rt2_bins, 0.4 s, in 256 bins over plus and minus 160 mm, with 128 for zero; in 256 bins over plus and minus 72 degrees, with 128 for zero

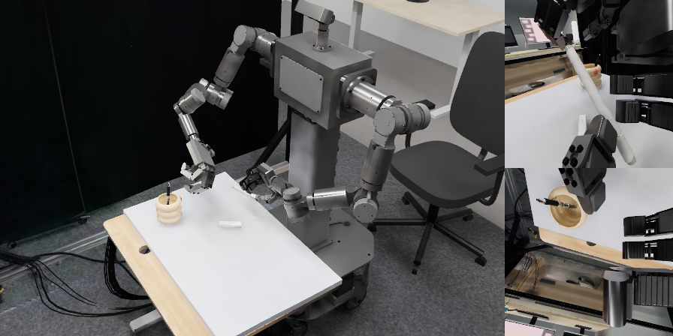R 474 -151 213, 54 -26 -80, -40 -92 3, 35, tips -60 -69 135, -67 -111 133, -43 -129 132, -5 -90 64. L 274 -60 127, 79 -10 -60, -6 -99 9, 9, tips -57 97 113, -56 113 112, -28 125 115, -11 105 33. Camera 1163 1305 1367, -46 -69 -56, -83 56 0

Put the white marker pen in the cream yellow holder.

0 38 196 136 135 154 149 179 128 129 128 128 128 128 128 127 128 128 128 128 128 128 128 128 128 128 241 128 128 128 128 128 128 128 128 128 128 128 128
